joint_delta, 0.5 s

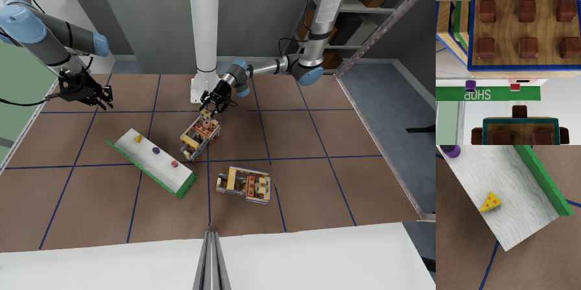R joints 63 -82 132 -116 128 15, 416 -454 312, 0 0 -100, 35 -94 0, 26. L joints -13 -120 -99 -159 -51 -204, 434 -7 277, 76 -59 -26, 61 79 0, 63. Camera 857 1 809, -41 7 -91, 6 100 5

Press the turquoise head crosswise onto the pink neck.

R500500500500500500501 L495489512501494497461
